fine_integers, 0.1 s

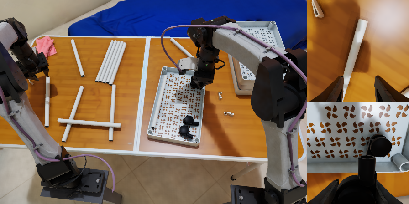R 386 -98 95, 1 0 -100, 99 -10 1, 37. L 362 540 90, 2 11 -99, 59 -80 -7, 35. Camera -78 0 731, 49 10 -87, 11 -99 -5
38641,-9818,9483,23285,20994,37,3676,36191,54019,8962,-28946,-9433,-854,3492

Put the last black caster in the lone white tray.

38284,-9750,9200,23295,21173,-123,3029,37055,57913,9874,-28889,-10279,-1512,3504
